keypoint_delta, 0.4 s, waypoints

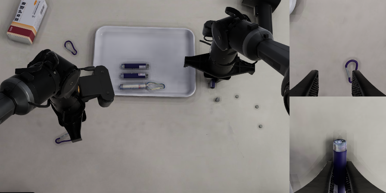R 186 844 346, 0 100 -1, 99 0 -12, 12. L -145 765 227, -2 100 -1, 27 -1 -96, 33. Camera 856, 1 94 33, 100 -1 0

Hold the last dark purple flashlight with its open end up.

R486461483508501495499500505 L500500500501500496499500505
